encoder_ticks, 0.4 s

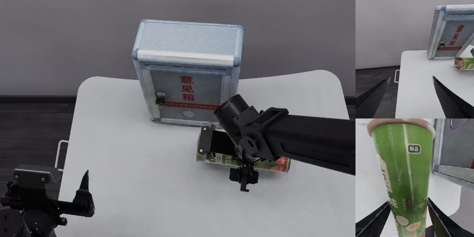R joints 38 111 64 -25 11 -46, 331 -87 63, 29 3 -96, 95 -15 29, 69. L joints -6 8 1 -9 0 1, 240 275 181, 93 -11 -35, -13 -99 -2, 88. Camera -4 -1 845, 48 7 -88, 2 -100 -7
2482,3310,2777,1761,2173,1530,69,1982,2143,2054,1942,2051,2063,88

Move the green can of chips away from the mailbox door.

2391,3236,2675,1812,2142,1440,44,1982,2143,2054,1942,2051,2063,88
